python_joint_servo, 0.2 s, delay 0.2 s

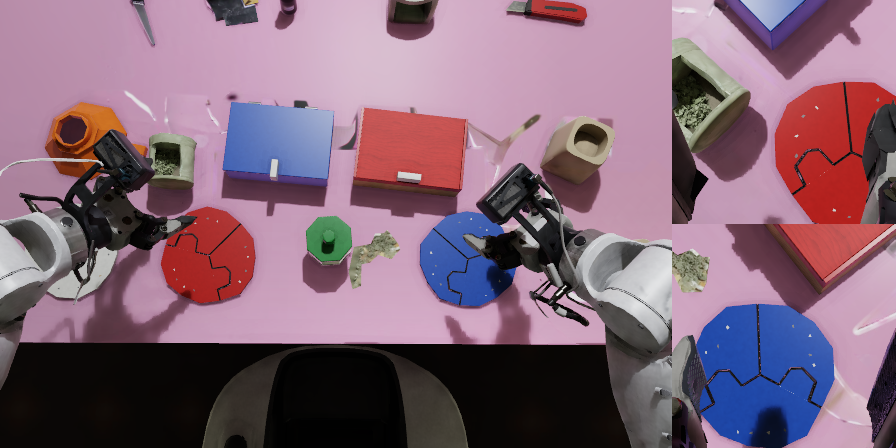R joints -92 -59 93 -120 -48 -31 66, 385 -204 143, 48 51 -72, 72 -69 -1, 89. L joints 93 -48 -88 -109 46 -33 -43, 403 240 139, 51 -56 -66, -73 -69 2, 84. Camera 229 3 925, 17 0 -98, 2 -100 0
right.servo_j([-1.604, -1.022, 1.615, -2.087, -0.833, -0.541, 1.155])
right.gripper.move(0.089)
left.servo_j([1.622, -0.838, -1.532, -1.910, 0.810, -0.574, -0.750])
left.gripper.move(0.084)

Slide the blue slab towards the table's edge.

right.servo_j([-1.560, -0.929, 1.540, -2.011, -0.729, -0.670, 1.169])
right.gripper.move(0.076)
left.servo_j([1.692, -0.823, -1.481, -1.938, 0.880, -0.672, -0.692])
left.gripper.move(0.070)
